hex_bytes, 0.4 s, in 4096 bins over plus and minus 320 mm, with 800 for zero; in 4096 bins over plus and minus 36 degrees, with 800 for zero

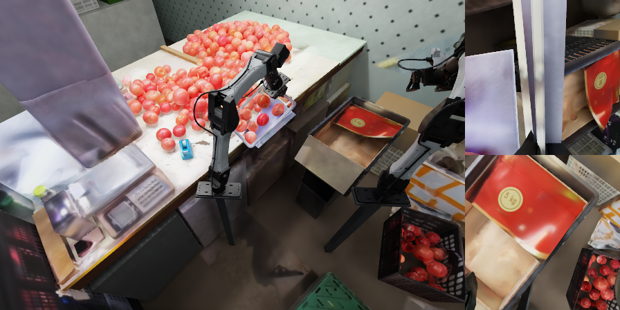R 708 540 721, 7 88 46, 99 0 -14, 98. L 177 585 799, 41 86 30, 74 -51 44, 3. Camera 855, -6 78 62, 100 8 0

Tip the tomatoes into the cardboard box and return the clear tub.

80C81D8078037FF80800057299185C64A86F76DFFF
